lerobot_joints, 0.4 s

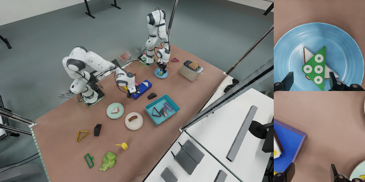R joints 33 5 13 -137 -5 141 26, 344 -178 122, -1 -4 -100, 41 -91 3, 64. L joints 19 -6 -37 -168 -10 164 102, 323 445 54, 1 2 -100, -94 34 -1, 65. Camera 871 -572 1204, -40 38 -83, 68 73 0
{"right_j1.pos": 32.6, "right_j2.pos": 5.2, "right_j3.pos": 12.7, "right_j4.pos": -137.3, "right_j5.pos": -4.7, "right_j6.pos": 141.3, "right_j7.pos": 25.6, "right_grip.pos": 77, "left_j1.pos": 19.3, "left_j2.pos": -6.3, "left_j3.pos": -36.7, "left_j4.pos": -168.2, "left_j5.pos": -9.7, "left_j6.pos": 164.1, "left_j7.pos": 101.8, "left_grip.pos": 77}

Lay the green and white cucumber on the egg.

{"right_j1.pos": 25.9, "right_j2.pos": -8.1, "right_j3.pos": 5.9, "right_j4.pos": -156.6, "right_j5.pos": 1.2, "right_j6.pos": 149.3, "right_j7.pos": -28.0, "right_grip.pos": 77, "left_j1.pos": 19.7, "left_j2.pos": -4.0, "left_j3.pos": -36.5, "left_j4.pos": -167.5, "left_j5.pos": -8.1, "left_j6.pos": 164.9, "left_j7.pos": 103.0, "left_grip.pos": 77}
